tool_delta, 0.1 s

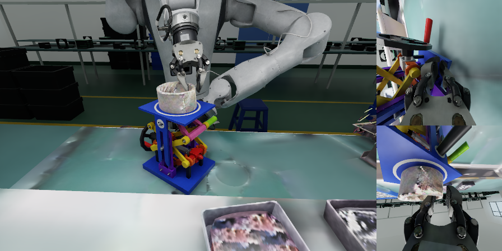R 13 140 436, 14 86 -49, 99 -8 15, 24. L -50 365 522, -69 61 -39, 22 69 69, 0. Camera 394, 0 49 87, 100 0 0

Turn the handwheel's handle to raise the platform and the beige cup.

R500500500500500500501 L492515500496498499500
